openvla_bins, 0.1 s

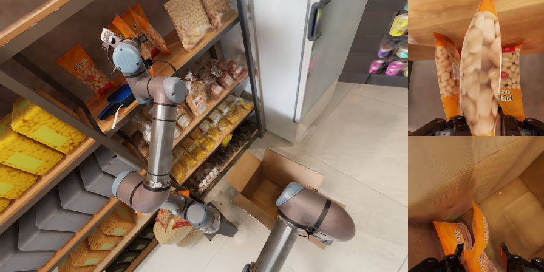R 613 535 1195, 15 57 81, -24 -77 59, 50. L -311 -408 735, -26 -59 76, -85 51 10, 38. Camera 1805, -34 -53 -78

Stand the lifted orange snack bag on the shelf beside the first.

128 128 128 128 128 128 146 122 118 138 128 127 127 108
